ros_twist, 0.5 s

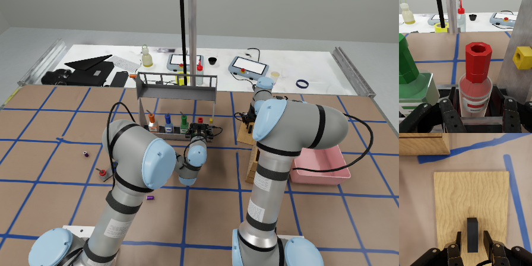R 684 -340 32, 0 1 -100, 27 96 1, 36. L 617 -51 79, 89 -2 -46, -2 -100 0, 57. Camera -110 -63 949, 63 1 -78, 4 -100 1

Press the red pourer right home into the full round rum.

right_twist: {linear: {x: -0.001, y: 0.000, z: -0.006}, angular: {x: 0.00, y: 0.00, z: 0.00}}
right_gripper: {position: 0.032}
left_twist: {linear: {x: -0.043, y: 0.001, z: 0.042}, angular: {x: 0.00, y: 0.00, z: 0.00}}
left_gripper: {position: 0.058}
